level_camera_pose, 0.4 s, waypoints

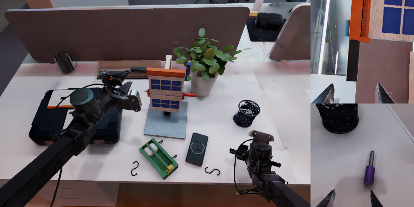R 356 748 342, 31 61 73, 93 -3 -37, 34. L -106 473 473, 54 1 84, 10 99 -7, 38. Camera 815, -3 79 61, 100 3 0
R589687335531561573593497463034 L473618368554501584510599493038

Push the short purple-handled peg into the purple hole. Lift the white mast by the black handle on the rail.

R593691333542561567585500448034 L476616371547500588501600500038
